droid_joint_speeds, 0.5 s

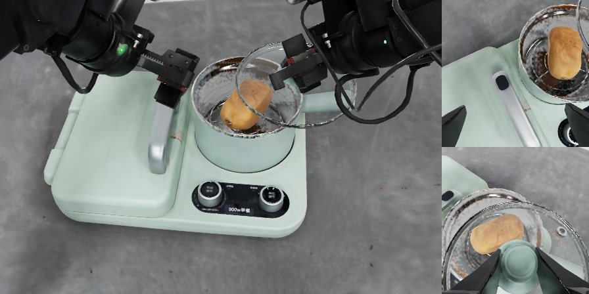R joints 25 85 79 -37 -4 -1, 388 -116 224, 61 32 -72, 47 -88 0, 29. L joints -31 101 99 -51 4 5, 395 65 215, 47 -34 -82, -59 -81 0, 85. Camera -42 19 620, 61 -5 -79, -9 -100 0

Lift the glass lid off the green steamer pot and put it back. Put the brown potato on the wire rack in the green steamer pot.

[0.13, 0.35, 0.12, 0.22, 0.01, 0.02, 1.00, 0.14, -0.15, -0.13, -0.02, 0.07, 0.07, 0.00]
